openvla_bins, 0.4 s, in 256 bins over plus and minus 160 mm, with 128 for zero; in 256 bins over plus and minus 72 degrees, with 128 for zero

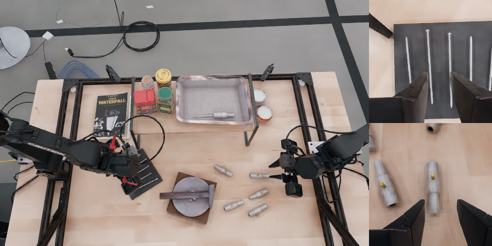R 302 166 1023, -64 29 71, 5 -91 42, 30. L -184 153 1029, 31 19 93, 55 77 -34, 21. Camera 1046, 0 -42 -91

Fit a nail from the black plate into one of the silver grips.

127 128 127 128 127 128 93 129 130 130 126 124 129 56
